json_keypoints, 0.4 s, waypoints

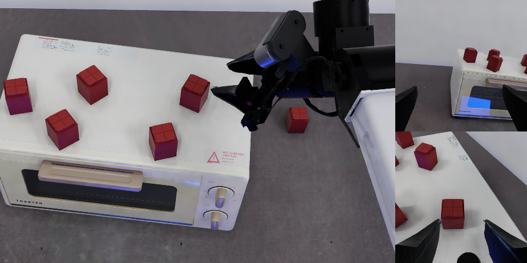R 515 -132 270, 41 71 -58, 87 -50 0, 48. L 244 265 273, 97 -23 -4, -22 -95 20, 93. Camera -2 -6 921, 55 -10 -83, -5 -99 9
{"right": {"points": [466.5, -216.8, 339.7, 485.9, -115.2, 270.1, 544.6, -149.1, 270.0]}, "left": {"points": [127.2, 292.8, 278.0, 231.2, 210.7, 284.3, 256.2, 318.7, 261.5]}}

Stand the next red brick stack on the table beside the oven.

{"right": {"points": [464.8, -204.4, 340.8, 480.9, -101.6, 272.0, 540.7, -134.3, 270.9]}, "left": {"points": [127.2, 292.8, 278.0, 231.2, 210.7, 284.4, 256.2, 318.7, 261.7]}}
